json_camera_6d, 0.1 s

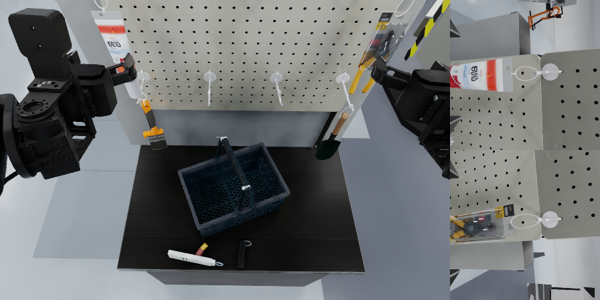R 308 -149 497, 1 -69 73, 100 1 -1, 92. L -212 -164 508, 2 -69 73, 100 2 -1, 85. Camera 950, 0 -52 -86
{"right": {"position": [0.308, -0.149, 0.497], "rotation": [0.005, -0.728, -0.686, 1.000, 0.014, -0.007], "gripper": 0.092}, "left": {"position": [-0.212, -0.164, 0.508], "rotation": [0.007, -0.728, -0.686, 1.000, 0.018, -0.008], "gripper": 0.085}}

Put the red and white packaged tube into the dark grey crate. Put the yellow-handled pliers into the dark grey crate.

{"right": {"position": [0.309, -0.161, 0.510], "rotation": [0.005, -0.728, -0.685, 1.000, 0.014, -0.008], "gripper": 0.093}, "left": {"position": [-0.212, -0.176, 0.520], "rotation": [0.008, -0.729, -0.684, 1.000, 0.018, -0.008], "gripper": 0.086}}
